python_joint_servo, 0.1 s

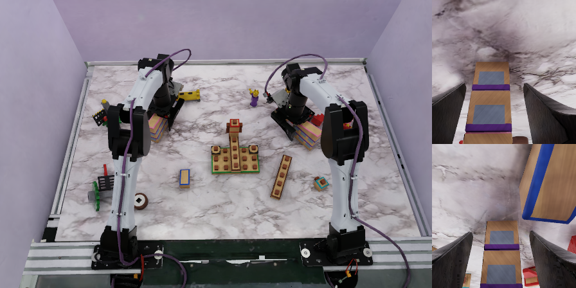R joints 11 135 112 -68 0 -29, 414 -245 14, -3 -1 -100, 64 -77 -1, 65. L joints -11 146 133 -78 0 11, 451 235 18, -1 0 -100, -36 -93 0, 65. Camera -166 52 944, 50 -1 -87, -1 -100 0
right.servo_j([0.188, 2.357, 1.948, -1.188, -0.002, -0.509])
right.gripper.move(0.065)
left.servo_j([-0.187, 2.541, 2.328, -1.353, -0.002, 0.199])
left.gripper.move(0.065)

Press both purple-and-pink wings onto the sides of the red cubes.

right.servo_j([0.186, 2.345, 1.946, -1.185, -0.005, -0.510])
left.servo_j([-0.186, 2.543, 2.343, -1.381, -0.008, 0.197])
